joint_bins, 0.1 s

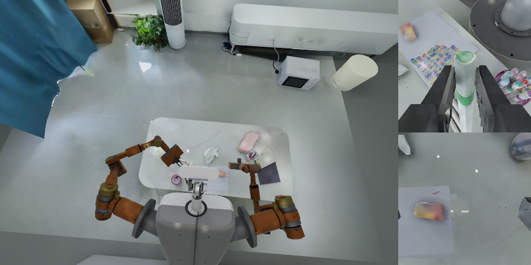R joints 142 -84 -87 -117 2 107 16, 324 -293 234, 27 0 -96, -1 -100 0, 84. L joints 9 58 -38 -94 -90 76 74, 283 154 262, -49 -56 -66, -75 66 0, 12. Camera 77 -2 1591, 34 2 -94, 8 -100 1

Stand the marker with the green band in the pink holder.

128 128 128 128 128 128 128 255 134 131 120 145 107 141 153 0
